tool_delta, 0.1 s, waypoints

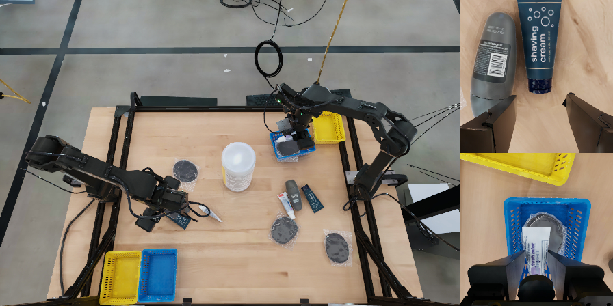R 236 927 484, -3 100 0, 25 0 -97, 29. L -228 935 211, 0 100 0, -47 0 -88, 38. Camera 1011, 0 91 41, 100 0 0

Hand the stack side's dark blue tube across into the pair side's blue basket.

R501499546500500500471 L501500550499499500499
